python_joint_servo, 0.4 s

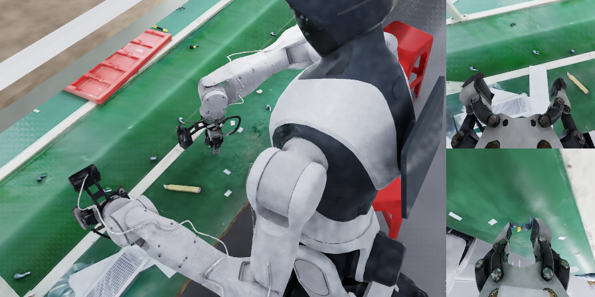R joints -14 -64 -3 -87 -17 17 79, 392 -79 46, 0 1 -100, 75 -66 0, 40. L joints 87 -75 -113 -117 58 -25 -64, 463 358 192, 80 -19 -57, -24 -97 -1, 120. Camera -159 694 1102, 37 -56 -74, -83 -55 0
right.servo_j([-0.236, -1.124, -0.044, -1.517, -0.304, 0.290, 1.375])
right.gripper.move(0.040)
left.servo_j([1.519, -1.303, -1.964, -2.034, 1.009, -0.433, -1.116])
left.gripper.move(0.120)

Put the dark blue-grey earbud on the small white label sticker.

right.servo_j([-0.185, -1.231, -0.141, -1.415, -0.227, 0.283, 1.306])
right.gripper.move(0.000)
